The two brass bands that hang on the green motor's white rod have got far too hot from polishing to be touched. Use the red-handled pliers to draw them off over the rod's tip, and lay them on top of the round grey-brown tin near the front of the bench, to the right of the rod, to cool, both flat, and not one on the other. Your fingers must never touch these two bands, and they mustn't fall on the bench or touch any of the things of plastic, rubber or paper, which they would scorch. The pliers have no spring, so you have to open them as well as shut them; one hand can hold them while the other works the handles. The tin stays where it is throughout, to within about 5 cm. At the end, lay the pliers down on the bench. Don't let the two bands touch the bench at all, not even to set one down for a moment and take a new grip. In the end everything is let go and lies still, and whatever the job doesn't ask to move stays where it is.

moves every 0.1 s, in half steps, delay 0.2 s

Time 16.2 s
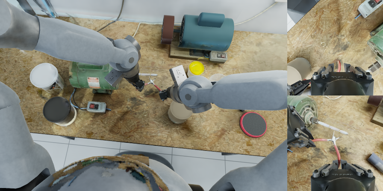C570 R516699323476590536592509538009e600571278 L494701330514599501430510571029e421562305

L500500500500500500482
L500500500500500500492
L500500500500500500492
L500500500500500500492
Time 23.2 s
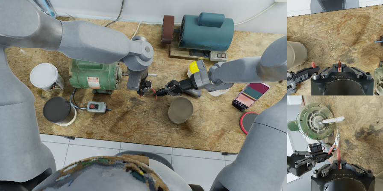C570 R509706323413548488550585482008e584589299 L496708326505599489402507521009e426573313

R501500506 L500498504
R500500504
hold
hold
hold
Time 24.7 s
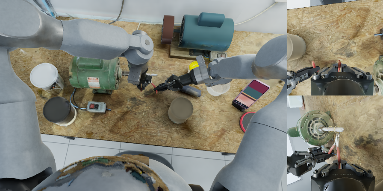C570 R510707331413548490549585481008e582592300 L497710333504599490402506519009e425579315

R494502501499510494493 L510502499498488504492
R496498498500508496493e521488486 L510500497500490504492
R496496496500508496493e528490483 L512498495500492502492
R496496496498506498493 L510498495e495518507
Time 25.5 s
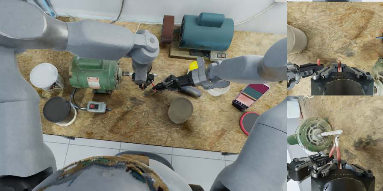C570 R508707332415553498551582476008e586589298 L498710334501600491400502510009e425584317

R494494497 L512500495
R491496495 L509500493
R491496495 L509500493
R492496497 L509500493
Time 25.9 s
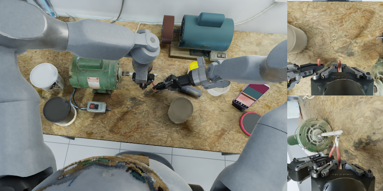C570 R508707332415553498552582476008e588589297 L498709334501600491400502509009e426584317

R494496497 L510500495
R494496497 L510500495
R506496497 L523498494
R520494496 L538498494
R532494499 L550498497
R538492500 L556498496e529530511
R540490500502500500493 L560496496e523534512
R540488498502500498493 L560494496499498494492
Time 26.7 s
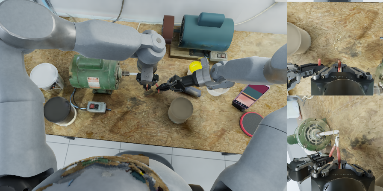C570 R514707331415553498552582476008e590589295 L504709333500600491400501510009e430585318

R536478494501496492493 L555486490501494488492
R531470489501494488493 L551480485500492482492
R522458482500490480493 L544468475502490476492e450514499
R518450476501486474493 L537462470501488470492e429514495
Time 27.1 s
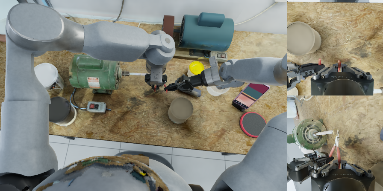C570 R524705330419558497558579477008e591582292 L514708331506599491400507506009e430590319

R515448470501482470493 L536458464500486466492
R513448467499484470493e422400482 L536458460500486466492
R514454462501484470493e406404482 L538462458502486466492
R520464456501482470493 L541470453502488466492
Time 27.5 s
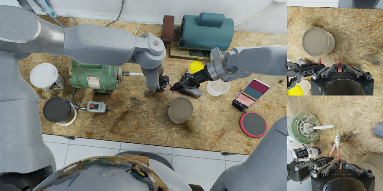C570 R528697326432572490573567484008e585568288 L519702327525597493403525496009e419591318

R525476447499482470493 L547482445500488466492
R528486441499484468493 L552488440500486464492
R530494437499484468493 L554494436502486464492
R531498434499484470493e478460462 L554496436502488466492
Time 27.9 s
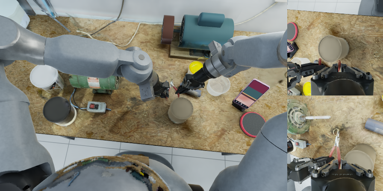C570 R533691319452586484587548494008e567552284 L526698318547588498412546486009e408595316

R517500454498490482493e513478471 L536494456500494478492
R516500456500490484493 L536494458500492478492
R527500451502488476493 L547494453503486470492e513536507
R520500456498490482493e502482478 L536494458502492478492e517514508
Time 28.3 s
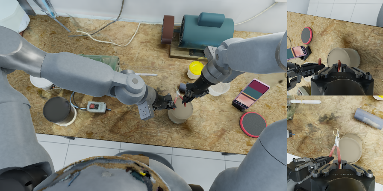C570 R539691309470594481595531502008e562545278 L533699308562578504424562479009e404604316

R517502454498492482493e516486478 L536494458502494480492
R522504456500490480492 L542494459503490476492
R518504456498490482492 L534494458500494478492e529522509
R512506463499492488493e513494489 L529496467500496484492e535504510
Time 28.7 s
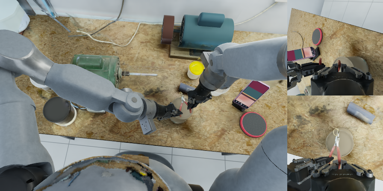C570 R545692302486597480598516509008e560541274 L540700300573568510436573474009e407611317

R511508471501494490492e533498489 L526496477503496486492
R509508467499496492492 L523496473503496486492
R505506475499496494492 L520494482503496488492e533500509
R504508479e528506499 L516496484501498492492e541480512
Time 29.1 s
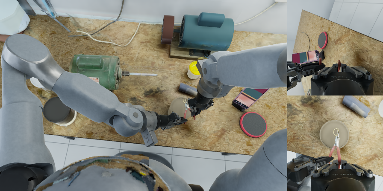C570 R548693295497598480599506515008e560540272 L544702294579560514445579472009e413616318

R500510484500500498492e540510500 L511496491
R498510484 L511496491
R499508486 L511496493
R501508486498500500492 L511496493501500494492e535476506
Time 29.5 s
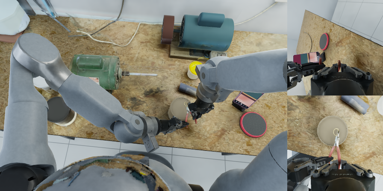C570 R549695292501598480599503516008e564541271 L546704291580558515448580471009e420615320

R499508488e526510503 L511496493501500494492e541468508
R499508488e530512503 L510496495
R497506490498500500493 L510494495
R497504492 L508490499
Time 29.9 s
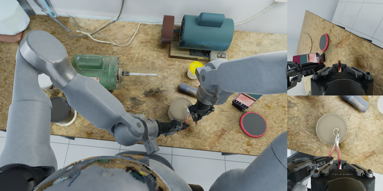C570 R550696291501598480599502516008e566541272 L547705289581557515449581471009e424614321

R497502494e508504501 L508488499e514486503
R497502494 L508488501e514486503
R495502494 L508488501
R495502494 L508488501
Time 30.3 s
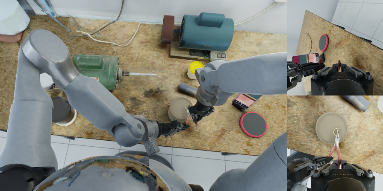C570 R550696290502598480599502517008e567542272 L547705289581557515449581471009e426613321

R495502494 L506488501
R497502494 L506490501
R497502494 L506490501
R495502494 L506492501
R495502494 L504492502
R495502494 L504494502
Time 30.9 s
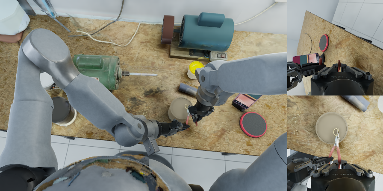C570 R550696290502598480599502517008e568542272 L547705289581557515449581471009e426612321

R495502494 L504494500
R495502494 L504494500
R498506496 L502502500
R498510496 L498510500
R498512496 L496516500
R498512498 L496520498e524492502
R500512498e521514510 L494522499502500500492e530486503
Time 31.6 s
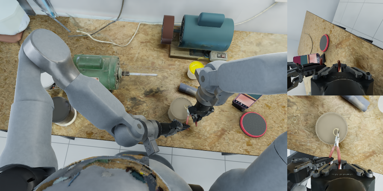C570 R550697290502598480599502517008e569543273 L547706289582556515450582472009e427612321

R498510500e523514510 L490526501504502502492
R498506502496498502492 L486528501508504501492
R500502504494496501492 L486530501512508501492
R502500504492496501492 L484532500514508503492e528494501
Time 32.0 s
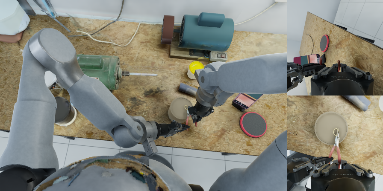C570 R551699290502598479599502517008e570545274 L547707289583553516451584475009e431611322

R503498506492496503492 L482532502514508503492e528492501
R501498506492498503492 L480532502515508505492
R503496506494498501492 L482530502513508505492
R504496500 L486528497509506505492
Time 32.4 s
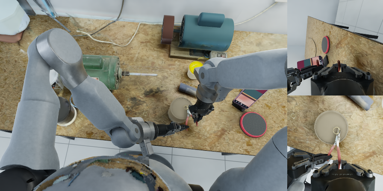C570 R551699291502596474598504520008e569546276 L547709289586549516453587487009e435610322

R504498498 L487524493505502506492
R503498492 L489522487501500506492
R503498486 L488522481499500506492
R501498488 L488522483499500506492
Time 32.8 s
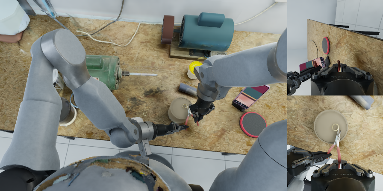C570 R552698290502596472598504521008e561545278 L547710289587547516453588495009e438610322

R501498490e529502493 L488522485499500506492e508508499
R501498490e533502493 L488522485497498506492e526494499
R499500490 L488522485497498508492
R499498490 L486522485499500508492
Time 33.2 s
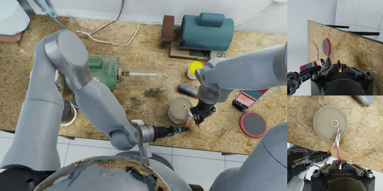C570 R553698287502596471598504521008e563544276 L548709286587546516454589495009e441610322

R497498494 L485522490499500506492
L485522493499500506492
R496500502 L484522498499498508492
R496500502 L484522498499498508492
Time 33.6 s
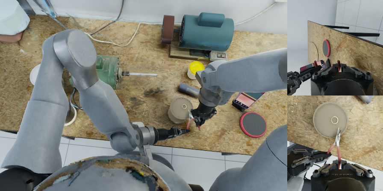C570 R553698286502596471598504521008e565544276 L548709285587547516454588495009e446608321

R496498502 L484522498499500506492e490510501
L484522498497500506492e482514504
R498500504 L488520497497498506492
L490518497499498506492
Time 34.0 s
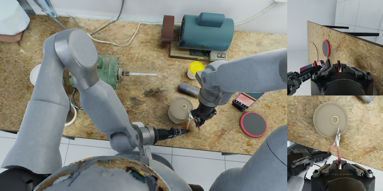C570 R553698286502596471598504521008e565544276 L548709285587547516453588496009e447607321

L490516497
L492512499e486508501
L492510499e480510502
L494508499e484510502
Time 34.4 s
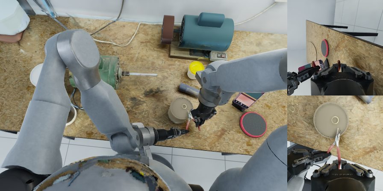C570 R553698286502596471598504521008e565544276 L547711285586548516452587496009e448607321

L496506498e484510502
L496506498e484510502
R495480507500500502492 L490482505492498505492
R487462513499502506492 L485458512489496507492
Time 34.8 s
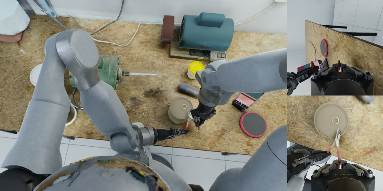C570 R553698286502596472598505521008e563543275 L547711285586549516451587495009e447605321

R479462526501506512492 L472448525491498513492
R473470529499508514492 L463454530492502517492e434402487
R463484534500510520492e487502507 L452466537496508523492e429400477
R460494536500512524493 L446474542500510524492
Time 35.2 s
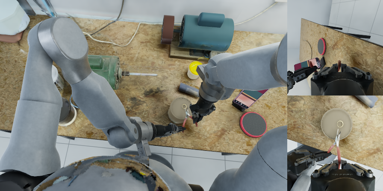C570 R547691290491595471597514517008e557541274 L541705288580559512442581487009e441591319

R472500525500510520493 L463482530502508518492
R470502525500508520493 L461484530502508518492e457446474
R461504528500510522493 L449484535502512522492e447444469
R467504528500510518493 L460484536502508518492
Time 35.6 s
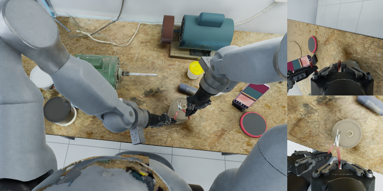C570 R540690295476593472595528511008e559542275 L532702294571570507431571490009e432576314

R467504528500510520493e552526513 L462486536502510520492
R459506530500512524493e560534516 L452484539502512524492e468454467
R465504528502510520493 L460484538504510518492e464474478
R465508528500508520493 L462488536502508518492
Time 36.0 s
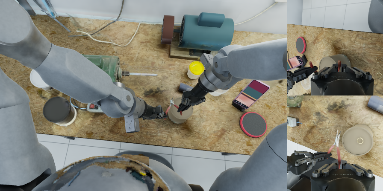C570 R532690301460588475591542504008e567547278 L521701300559581502419559496009e425566308

R457514531499510526493 L452492541500512524492
R463514528500510522493 L462492538502510520492
R463518528500510520493 L462498540502508518492e489494493
R453524533498510524493e518554538 L452502543502510522492e488502499
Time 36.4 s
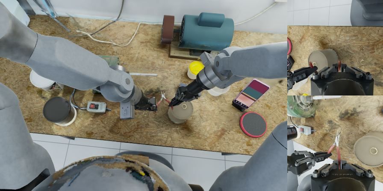C570 R524691306444580478582557498008e576554282 L511700306545589498411545502009e422560304

R461522528498508520493e514550535 L464502538502508518492
R461526528498508520493 L464506538502508520492
R451532533498510524493 L454510543500510524492
R457528529498510522493 L462508540500510520492e499514510
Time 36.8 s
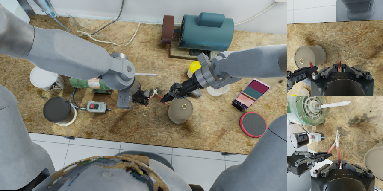C570 R515694312431570482572569492008e580564288 L502701313530595495405530507009e421559303

R463526528500506518493 L468510538501508514492e488524515
R466528526499506514493 L473512533501506512492
R468526521499506514493 L475510529501504512492
R477520514499504510493 L486506522501504508492e491520511
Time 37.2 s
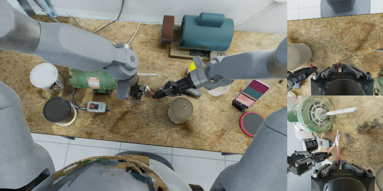C570 R507699318421559486561578488008e583575294 L492704320515599493402516513009e422561305

R483518512 L492508517e479526514
R485518510500500502493 L493508515500502500492
R487516507e509528505 L495506515
R488514505500500502493e512526503 L497504512500502500492
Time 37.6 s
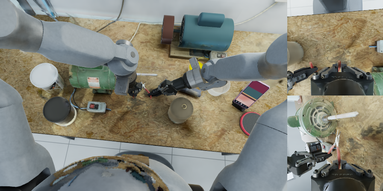C570 R502703322417554488556582486008e583583297 L487707324509599493402510515009e421565307

R492512505 L499502510e485518508
R492510503498500502493 L501502510502502500492e483520508
R492510503 L503502510
R492510503500500502493 L501502510
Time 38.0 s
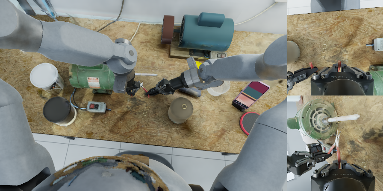C570 R500704324416553488554583486008e584587298 L486708325508599492402509516009e420567308

R492510503e508518501 L501502508500502500492
R494508501 L503500506
R498506498 L507498505e492508503
R500504496 L508496503e492508503
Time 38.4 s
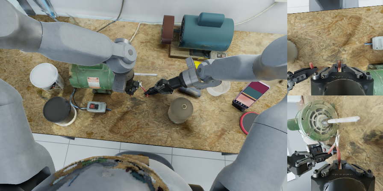C570 R499706325415552488553583486008e584589299 L484709326507599492402508516009e418569309

R500504496 L508496503
R500504496 L508496503
R500504496 L508496503
R500504496 L508496503
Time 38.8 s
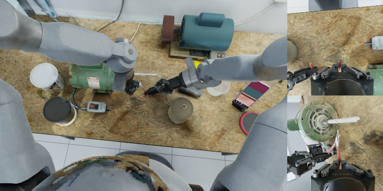C570 R499706325415552488553584486008e585589298 L484709326507599492402508517009e418570309

R500504496 L508496501
R500504496 L508498501
R500504496 L506498501
R500502496 L504498502
L502498504
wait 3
R503502506 L503500508
R508502515 L503500514498498502493
R506504519500502498493 L504502520
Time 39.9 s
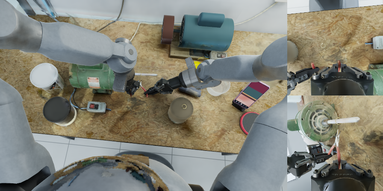C570 R499706325415552488553584486008e585590299 L485709326507599492402508517009e418570309

R504506522 L502506522
R502508520 L498508520e493520509
R502510520 L498508520e491522509
R501508512 L497506512
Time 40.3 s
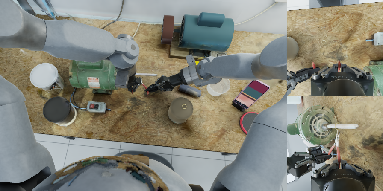C570 R500706329416553489554583486008e584591299 L486709330507599492402508516009e420571310

R499506510500504498493e510506497 L499504510500496502493
R497504508500508496493e512502495 L501504508500492504493
R496502504500510496493 L504504504500490504493
R496502500500512496493 L506502499499488506493e507512507
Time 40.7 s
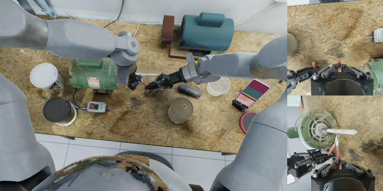C570 R499707333416553492554583484008e584592299 L487710334506600492401507513009e419574312

R496498498500510496493 L506500497498490504493e503514508
R497496494500508496493 L510500495498492502493
R498496496e527502485 L508500495
R498496496e531510485 L508500497
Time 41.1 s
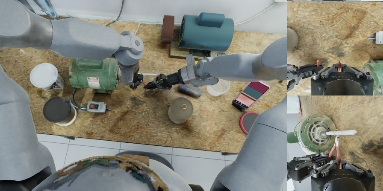C570 R498707333417555497555581481008e586590298 L487710334504600493400504507009e421575312

R494494499 L510498497
R494494497 L508500495e494514505
R494494497 L506500495e492514505
R494494497 L506500495
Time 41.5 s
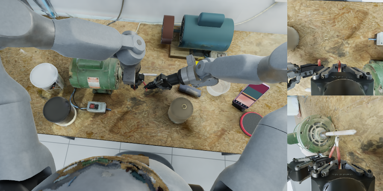C570 R498707333418557499556581481008e589591296 L488710334503600493400503506009e422575313

R494494497 L506500497
R494494497 L506500495
R494494497 L506500495
R494494497 L506500497
R494494497 L506500497
R508494497 L520500496
R524494496 L536500494
R536494496 L550500497
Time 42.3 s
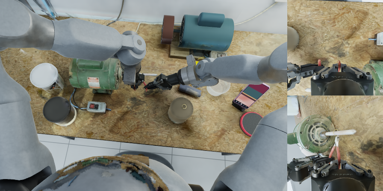C570 R499707333418557498556581481008e590591296 L489710334503600492400503506009e422576313

R540494498 L552498499
R542492500e536502476 L556498498e524530516
R544492499e534502476 L558498498e520536516
R544492499 L558500498
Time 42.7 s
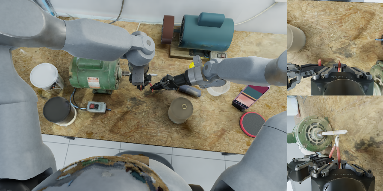C570 R507707332418557498556581481008e593591294 L497710333503600492400503506009e427578315

R544494497 L558500496
R542490498498502500493 L556496496502498498493
R540486498500500498493 L556494496e515536512
R535476492501496492493 L549486491501496490493e485538512
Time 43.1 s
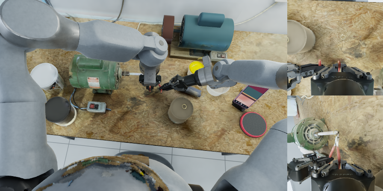C570 R518707332418557498556580480008e599590289 L508710333503600493400503505009e432584317

R531470487501494488493e479440494 L547480483498492482493
R518454478500490482493e459410494 L536466474500490476493
R513446471499488474493 L529458467501488472493
R508440465501486472493 L526454461503488468493e416502489
